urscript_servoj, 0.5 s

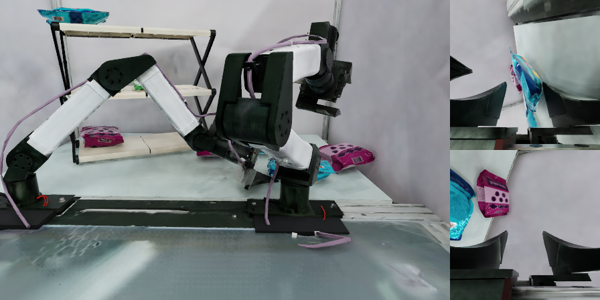R joints -30 27 35 -30 -4 -83, 205 -450 239, 84 -39 -37, 26 -30 92, 84. L joints -69 138 84 30 32 102, 183 -300 47, -20 -92 -34, 5 34 -94, 82. Camera -605 -178 324, 96 4 -28, 4 -100 0
servoj([-0.5168, 0.4799, 0.6148, -0.5277, -0.0772, -1.4423]) # right
rq_move(0) # right
servoj([-1.1980, 2.4155, 1.4737, 0.5254, 0.5663, 1.7808]) # left
rq_move(6) # left

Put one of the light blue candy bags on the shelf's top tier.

servoj([-1.2260, 2.5057, 1.6064, 0.4085, 0.5035, 1.7378]) # left
rq_move(131) # left
